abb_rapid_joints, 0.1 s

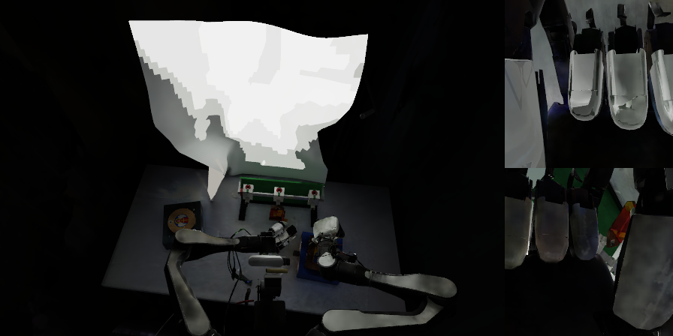R joints -23 -35 16 -82 -65 13, 312 -256 174, 3 14 -99, -99 10 -1, 22, tips 44 96 68, 47 48 74, 26 76 7, 41 75 -7, 54 72 -21. L joints 22 -97 65 -143 -64 24, 434 -105 81, 98 -15 -12, -10 13 -99, 0, tips 46 -83 63, 44 -57 65, 25 -71 7, 30 -78 -17, 50 -69 -22. Camera -93 22 1288, 56 0 -83, -2 -100 -2
T_ROB_R: MoveAbsJ [-23.3,-35.3,15.7,-82.4,-65.1,12.8], vmax, fine, tool0;
T_ROB_R: g_MoveTo 21.8;
T_ROB_R: Set_thumb [44.0,96.1,68.2];
T_ROB_R: Set_index [46.6,48.3,74.3];
T_ROB_R: Set_middle [26.1,75.7,6.5];
T_ROB_R: Set_ring [40.7,74.5,-7.5];
T_ROB_R: Set_little [54.3,72.2,-21.3];
T_ROB_L: MoveAbsJ [22.3,-97.4,65.2,-142.8,-64.1,24.2], vmax, fine, tool0;
T_ROB_L: g_MoveTo 0.0;
T_ROB_L: Set_thumb [46.1,-82.7,62.6];
T_ROB_L: Set_index [43.8,-56.5,64.7];
T_ROB_L: Set_middle [25.4,-71.1,6.6];
T_ROB_L: Set_ring [30.1,-77.9,-17.5];
T_ROB_L: Set_little [50.5,-69.0,-21.5];

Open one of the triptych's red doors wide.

T_ROB_R: g_MoveTo 27.4;
T_ROB_R: Set_thumb [44.0,96.0,68.2];
T_ROB_R: Set_index [46.5,49.0,74.1];
T_ROB_L: MoveAbsJ [20.5,-93.0,61.0,-144.0,-65.5,25.0], vmax, fine, tool0;
T_ROB_L: Set_thumb [46.1,-82.7,62.5];
T_ROB_L: Set_ring [30.0,-77.8,-17.6];
T_ROB_L: Set_little [50.4,-69.0,-21.6];
